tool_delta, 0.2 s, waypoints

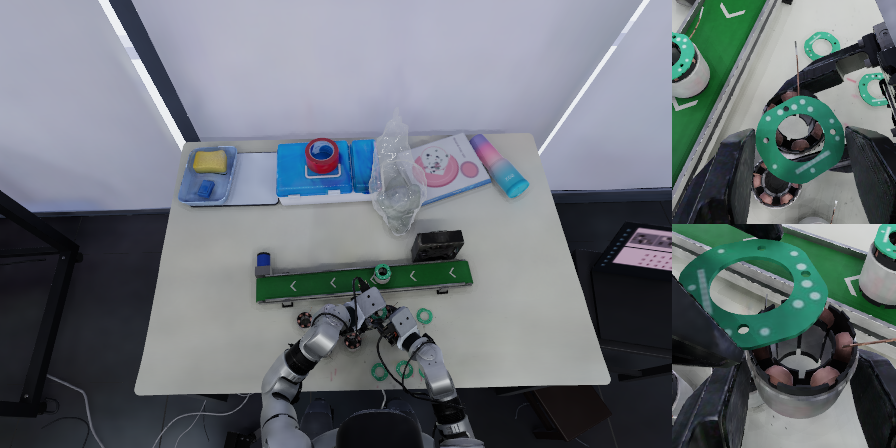R 102 1007 264, -54 44 72, 80 1 60, 44. L 81 954 257, 65 70 30, 44 -3 -90, 43. Camera 1084, -1 89 46, 100 2 0

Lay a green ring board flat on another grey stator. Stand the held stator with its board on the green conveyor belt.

R500500500500500500489 L499500523501499500489
